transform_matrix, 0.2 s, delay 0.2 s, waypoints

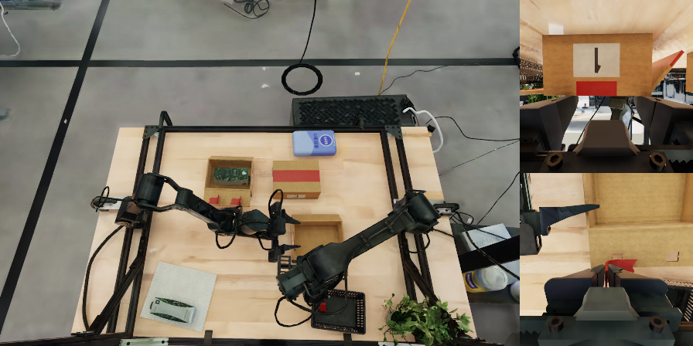R -165 -98 128, 13 5 -99, -3 -100 -5, 2. L -58 -76 73, -3 -93 -37, 100 -3 0, 68. Camera -290 16 1059, 41 2 -91, 1 -100 -2
right matrix: 0.991 -0.028 0.130 -0.165 -0.035 -0.998 0.047 -0.098 0.129 -0.051 -0.990 0.128; gripper: 0.002
left matrix: 0.012 1.000 -0.027 -0.058 0.367 -0.029 -0.930 -0.076 -0.930 0.001 -0.367 0.073; gripper: 0.068

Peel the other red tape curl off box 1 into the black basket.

right matrix: 0.785 -0.614 0.089 -0.209 -0.616 -0.788 -0.008 -0.148 0.075 -0.049 -0.996 0.121; gripper: 0.000
left matrix: 0.013 1.000 -0.026 -0.058 0.371 -0.029 -0.928 -0.076 -0.929 0.002 -0.371 0.073
